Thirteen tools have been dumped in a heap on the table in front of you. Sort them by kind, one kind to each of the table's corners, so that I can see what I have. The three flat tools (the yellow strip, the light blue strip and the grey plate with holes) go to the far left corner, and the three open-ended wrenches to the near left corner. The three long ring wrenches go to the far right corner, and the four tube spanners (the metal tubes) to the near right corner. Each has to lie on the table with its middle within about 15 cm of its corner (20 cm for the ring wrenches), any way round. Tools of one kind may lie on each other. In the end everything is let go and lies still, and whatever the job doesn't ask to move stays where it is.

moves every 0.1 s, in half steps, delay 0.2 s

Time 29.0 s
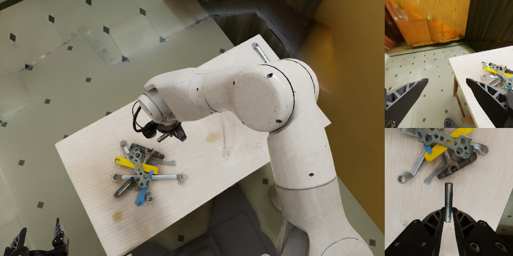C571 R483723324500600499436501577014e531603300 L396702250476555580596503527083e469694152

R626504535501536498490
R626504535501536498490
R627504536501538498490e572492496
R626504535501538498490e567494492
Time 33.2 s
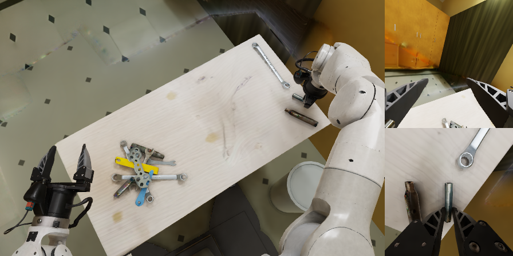C571 R601742357505600497547500588014e580628302 L423667297508507599596473494083e453700174

L602432569512526479500e454490562
L607444562506526479500e454486562
L610456555499526478500e454480562
L614470550492526482500e454476562
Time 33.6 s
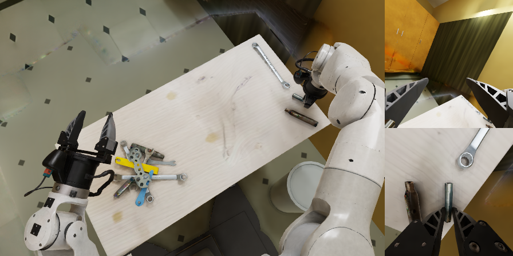C571 R601742357505600497547500588014e580628302 L444652312525493597587458474083e444698186

L615488542486526486500e455470560
L615506534481524489500e455466558
L611526528473522492500e456462556
L606544519467522497500e459458555
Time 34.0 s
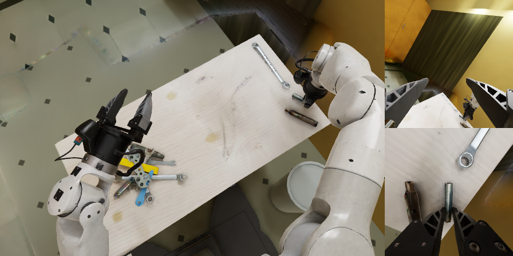C571 R601742357505600497547500588014e580628302 L465647321540494591576446463083e436694197

L594562511463518502500e460454551
L582582502459516508500e461450548
L567596492457514512500e462448546
L546604485456508516500e464446540
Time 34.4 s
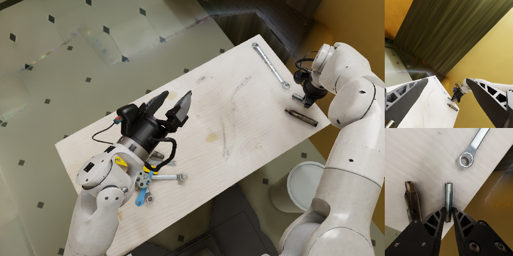C571 R601742357505600497547500588014e580628302 L490657325555516582567434468083e427684209

L526614475454504522500e467444537
L505616468452502525500e469442533
L484618462452500527500e473444528
L465612455454496528500e474444525
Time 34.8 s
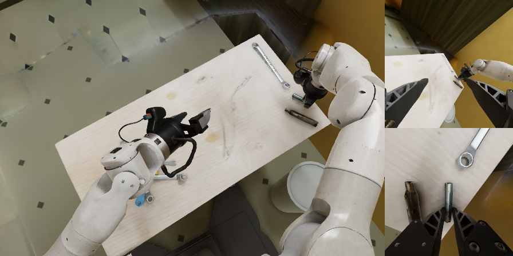C571 R601742357505600497547500588014e580628302 L499680320556549567574434486083e420673218

L448606449455494530500e475444521
L434594446457492531500e479444518
L424582447459490530500e480446514
L418570445461490531500e483450511
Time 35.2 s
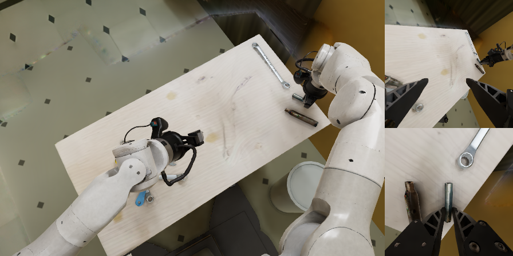C571 R601742357505600497547500588014e580628302 L492703310542579546586449509083e415662223

L415558446464490529500e486454510
L417544446469488527500e485456505
L419534449472488524500e487460502
L425524454474490520500e489464502
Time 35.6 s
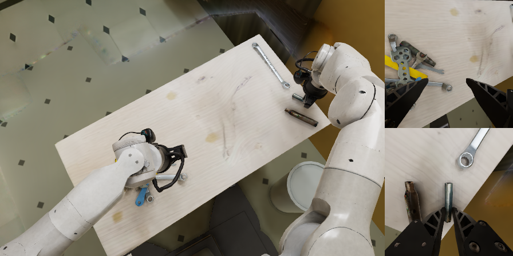C571 R601742357505600497547500588014e580628302 L476717297521595523593473526083e412652225

L432516458478490520500e493468502
L442510466483490517500e493474502
L457506472485492512500e496480501
L467502479488494509500e497486501
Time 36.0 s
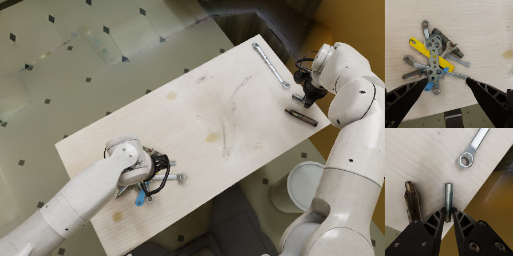C571 R601742357505600497547500588014e580628302 L462722288505600507593493536083e410645226

L478500490494496506500e498492499
L491500497e498496499
hold
hold
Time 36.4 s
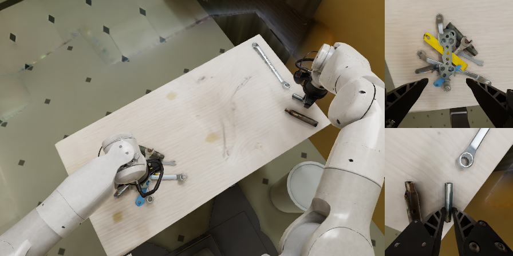C571 R601742357505600497547500588014e580628302 L457722284500600500592500539083e409643226

hold
hold
L499520502500500500477
L499540502500500500477
L503550499500500500487
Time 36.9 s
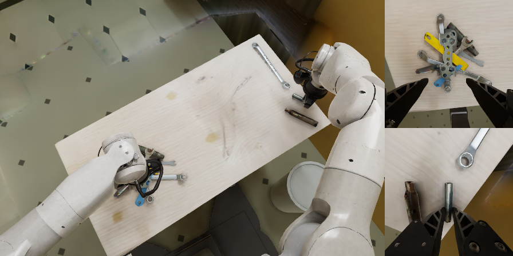C571 R601742357505600497547500588014e580628302 L457723284500600500592500540078e409643226

L502548501e507506509
L502540501e507500509
L497530501
L499520502
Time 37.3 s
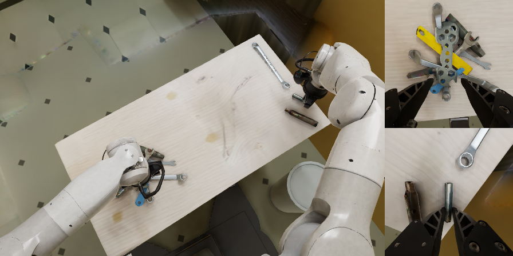C571 R601742357505600497547500588014e580628302 L457732284500600500592500540060e411645227

L503516499
L502510501
L503510499
L503506499
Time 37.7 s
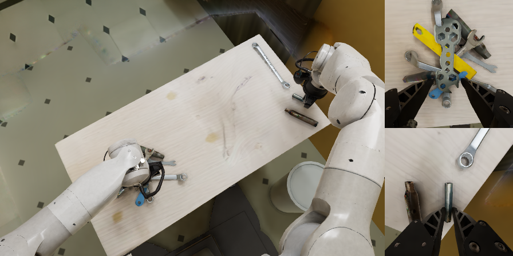C571 R601742357505600497547500588014e580628302 L456735285500600500592500540060e411646228

L503504499
L502502501500502500460
L502502501500502500460
L502502501500500500460
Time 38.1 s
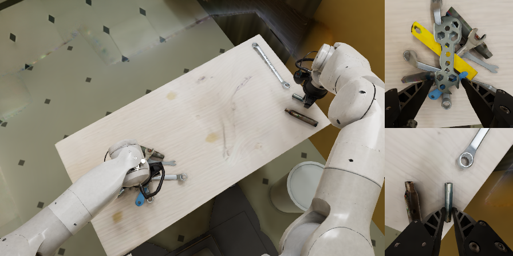C571 R601742357505600497547500588014e580628302 L456736285500600500592500540060e412647228

L501502498500500500460
L501502498500500500460
hold
hold
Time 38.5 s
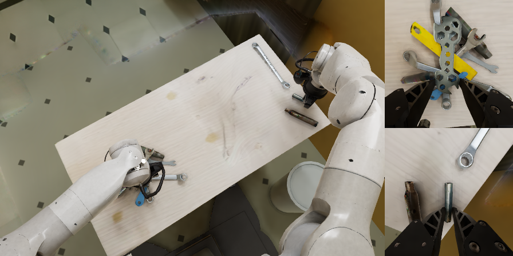C571 R601742357505600497547500588014e580628302 L457736285499600500592500540047e412646228

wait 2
L500480500
L500460500
L482432508501514498490
L467418514503528499490
L433446527504538501490
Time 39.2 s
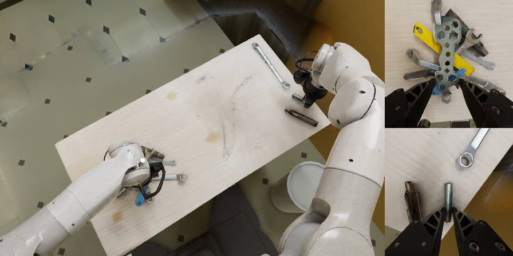C571 R601742357505600497547500588014e580628302 L457732284500600499593500538047e411644227

L412480532502548501490e483468483
L399502531502548501490e485484482
L404502531502548501490
L409506527500548500490
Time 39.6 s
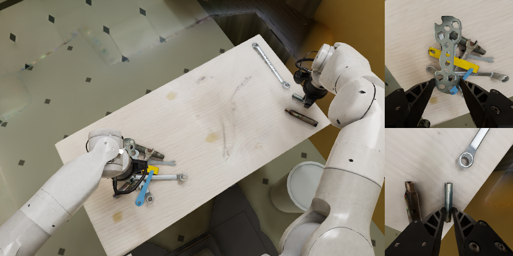C571 R601742357505600497547500588014e580628302 L444724288501600500600499506047e407637225

L395500530501558503490e528392534
L377502528501566504490e528420527
L363502525499574504490e534436529
L353502523496580505490e538450535
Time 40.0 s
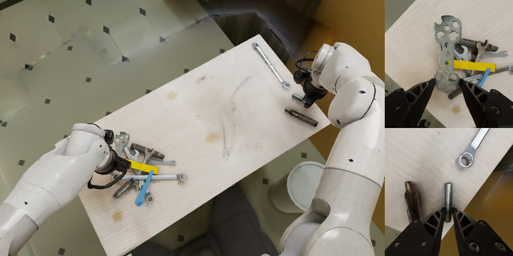C571 R601742357505600497547500588014e580628302 L432726294503600503598497480047e409626227

L344500518494586506490e539472538
L340508514493588508490e537504539
L342516513492584510490e534538540
L383534511495560509490e526560533
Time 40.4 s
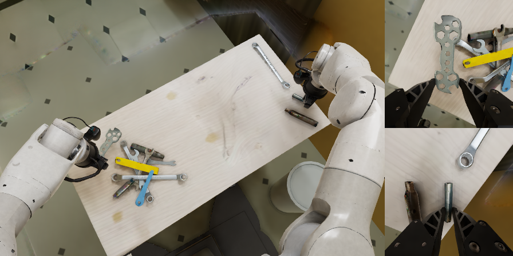C571 R601742357505600497547500588014e580628302 L415729300506600505583498444047e413622232

L436546513501534504490
L479542511502518501490
L487532506501508503490
L495518507
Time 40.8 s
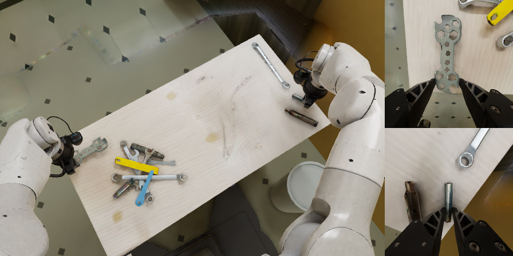C571 R601742357505600497547500588014e580628302 L396737302504600501555499416047e419632238

L496514505
L498504506
L498500506
L498496506
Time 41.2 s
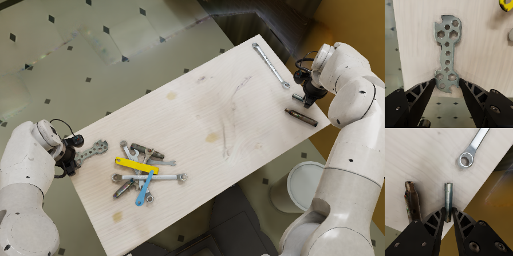C571 R601742357505600497547500588014e580628302 L395742302503600501553499415047e420637239

L499496504
L499496504
L498494506
L498494506
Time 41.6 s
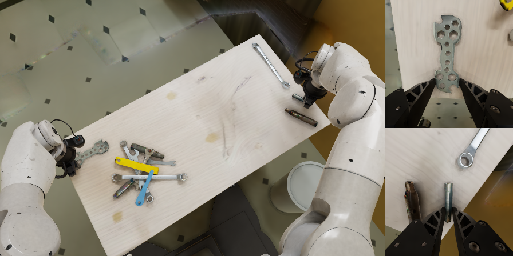C571 R601742357505600497547500588014e580628302 L396742302503600501552499415047e420637239

L499496504
hold
hold
R500500500501500498514 L500498500500500500514
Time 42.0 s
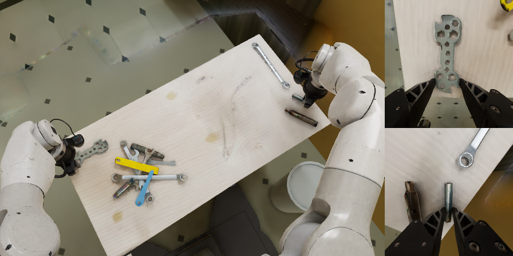C571 R601742357505600497547500588014e580628302 L395742302503600501553499415047e420637239

R500500500501500498509 L500498500500500500509
R501498498498500499506 L500498500500500500507
R501496498
R502476501 L500480500
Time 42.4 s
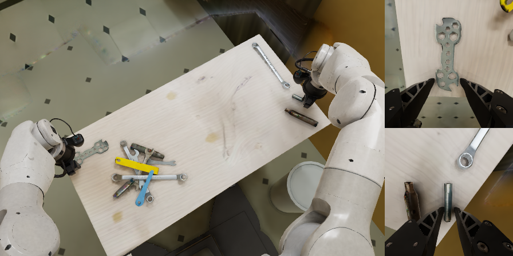C571 R601742357505600497547500588023e580627302 L395741303502600501552500415056e420636239

R500456500500498500500 L501464498
R471434487501492503500 L498442499
R444422471499486504500 L501432498
R402444458497482508511 L501442498
